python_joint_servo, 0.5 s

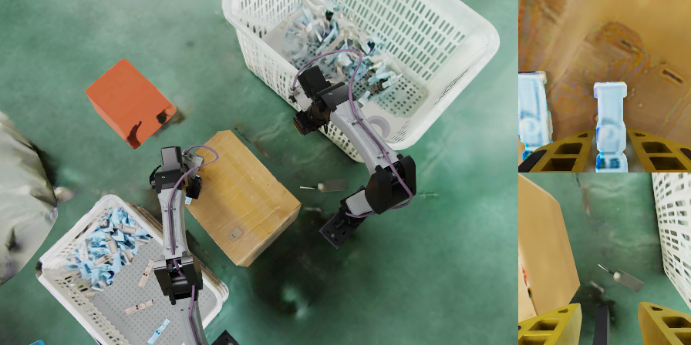R joints -17 85 74 -68 -3 -7, 285 -391 445, 20 -2 -98, -18 -98 -2, 38. L joints -36 152 139 -68 8 25, 428 -23 299, 5 -20 -98, -88 -47 5, 18. Camera 82 20 1506, 18 -18 -97, -71 -70 0
right.servo_j([-0.301, 1.485, 1.299, -1.185, -0.044, -0.115])
right.gripper.move(0.038)
left.servo_j([-0.624, 2.650, 2.432, -1.195, 0.132, 0.444])
left.gripper.move(0.018)

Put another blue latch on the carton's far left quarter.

right.servo_j([-0.295, 1.462, 1.303, -1.170, -0.030, -0.111])
left.servo_j([-0.621, 2.646, 2.432, -1.141, 0.110, 0.439])
left.gripper.move(0.000)
